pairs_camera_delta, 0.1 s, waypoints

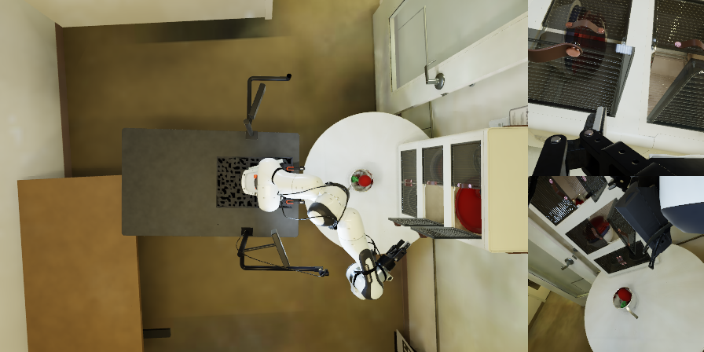R 669 306 1476, 67 -74 -1, -12 -10 -99, 89. Camera 2016, -1 2 -100

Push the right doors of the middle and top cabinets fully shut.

position x=+27 y=-48 z=+1 rotation rx=+6.5 ry=-6.4 rz=-2.9 grip=-1
